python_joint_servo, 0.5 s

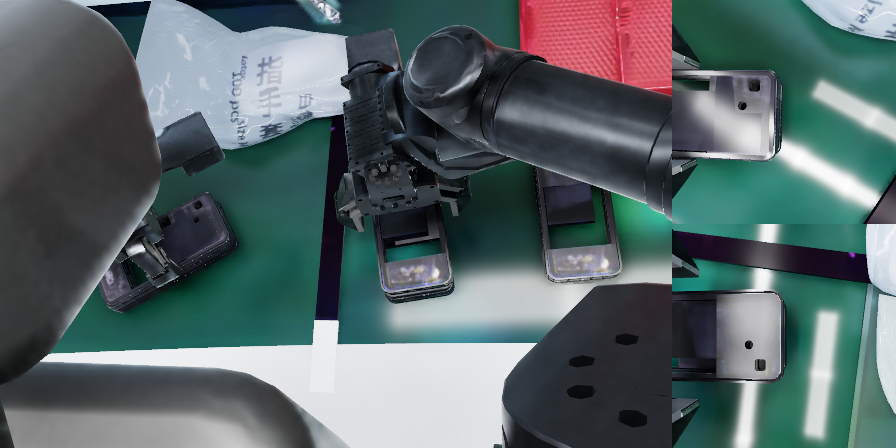R joints -45 -26 78 -81 -125 42 -69, 347 -61 42, 0 0 -100, 18 -98 0, 94. L joints -67 46 -107 -103 80 61 15, 311 221 36, 0 0 -100, -85 -52 -1, 73. Camera 4 -192 879, 36 23 -91, 8 -97 -21
right.servo_j([-0.784, -0.447, 1.363, -1.411, -2.182, 0.739, -1.197])
right.gripper.move(0.094)
left.servo_j([-1.172, 0.797, -1.875, -1.790, 1.389, 1.069, 0.257])
left.gripper.move(0.073)

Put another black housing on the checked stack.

right.servo_j([-0.780, -0.445, 1.366, -1.408, -2.179, 0.737, -1.196])
left.servo_j([-1.171, 0.797, -1.875, -1.790, 1.388, 1.068, 0.255])
left.gripper.move(0.060)
